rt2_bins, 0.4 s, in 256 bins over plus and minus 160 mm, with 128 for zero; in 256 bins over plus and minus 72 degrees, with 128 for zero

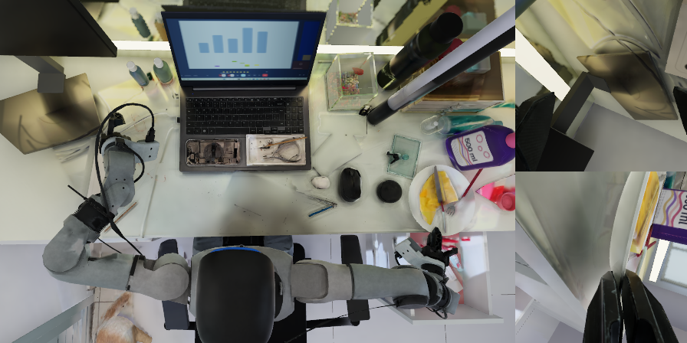R 75 -512 49, 80 -41 -45, 43 -14 89, 2. L 327 305 118, 57 39 -72, -82 30 -49, 82. Camera 147 -5 863, 11 -5 -99, -1 -100 5

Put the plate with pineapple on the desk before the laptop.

0 128 128 128 129 128 128 255 128 128 128 128 128 128 0
